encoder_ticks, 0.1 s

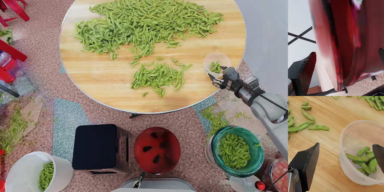R joints -46 17 10 110 58 -32 -7, 585 -283 123, 78 32 -53, 49 -84 21, 65. L joints 88 -80 -2 -38 92 3 -59, 116 85 -402, 82 -44 -36, -32 16 -93, 71. Camera 143 -4 880, 38 7 -92, 2 -100 -6
1521,2243,2164,3302,2703,1682,1974,65,3052,1143,2020,1619,3095,2078,1373,71

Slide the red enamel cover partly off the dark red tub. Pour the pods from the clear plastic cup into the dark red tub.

1542,2270,2146,3284,2677,1677,1967,48,3037,1133,2020,1639,3094,2082,1368,65
